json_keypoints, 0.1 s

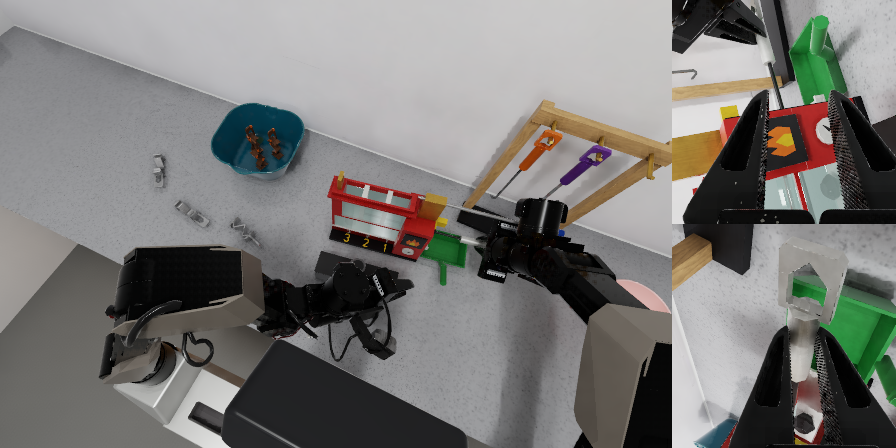R 490 -175 82, 43 26 -87, -87 -13 -47, 16. L 311 -53 132, 61 -69 -39, -35 21 -91, 31. Camera 128 4 727, 38 18 -91, 42 -91 0
{"right": {"points": [438.2, -206.0, 186.3, 505.3, -172.9, 90.8, 474.0, -177.5, 73.9]}, "left": {"points": [237.9, 30.0, 178.6, 302.4, -47.3, 108.4, 320.2, -58.0, 155.2]}}

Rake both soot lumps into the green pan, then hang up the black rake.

{"right": {"points": [434.8, -174.2, 186.5, 494.7, -141.7, 87.2, 477.3, -144.5, 77.8]}, "left": {"points": [238.1, 30.2, 178.5, 302.6, -47.1, 108.6, 320.2, -57.6, 154.6]}}
